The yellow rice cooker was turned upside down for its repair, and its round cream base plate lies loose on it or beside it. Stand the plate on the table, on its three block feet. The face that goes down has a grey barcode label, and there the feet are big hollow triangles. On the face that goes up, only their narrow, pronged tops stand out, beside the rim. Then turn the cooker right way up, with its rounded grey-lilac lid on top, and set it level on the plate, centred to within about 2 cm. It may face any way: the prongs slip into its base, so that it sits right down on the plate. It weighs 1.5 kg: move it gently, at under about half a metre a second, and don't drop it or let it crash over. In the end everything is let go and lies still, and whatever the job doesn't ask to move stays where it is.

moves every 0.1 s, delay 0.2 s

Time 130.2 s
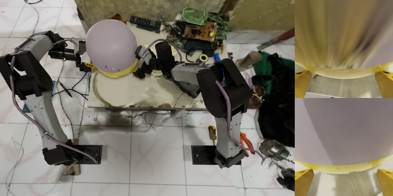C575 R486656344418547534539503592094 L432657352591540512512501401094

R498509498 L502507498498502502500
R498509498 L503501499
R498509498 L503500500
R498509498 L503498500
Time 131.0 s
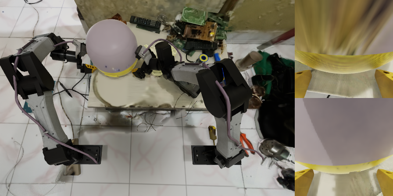C575 R486656344418547534540503592094 L432661351590542510512497401094

R482493491503494507500 L519489500503502490500
R478488487504492509500 L524486502505502487500
R473482481505489509500 L529481503507503488500
R469475477505487509500 L533477503507504489500
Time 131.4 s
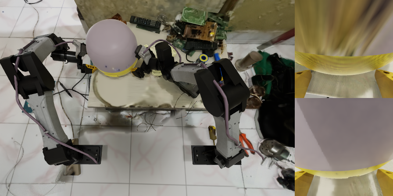C575 R484655345416541535539501592094 L433661351592537510513497401094

R466467474506485509500 L536474502507505489500
R459459469508482510500 L541472501507506489500
R453451463511478512500 L546468501508506488500
R447442458513475514500 L551464502509507487500
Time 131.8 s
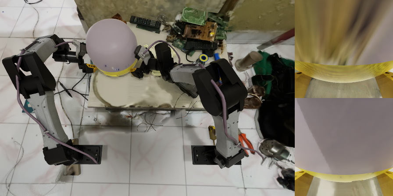C575 R483655344415539534538502593094 L435659351594532512513498401094

R443437454514473515500 L556461501508507486500
R439431449515470516500 L560457501509508484500
R439431449515470516500 L559457500508508484500
R439431449515470516500 L558457500508508485500
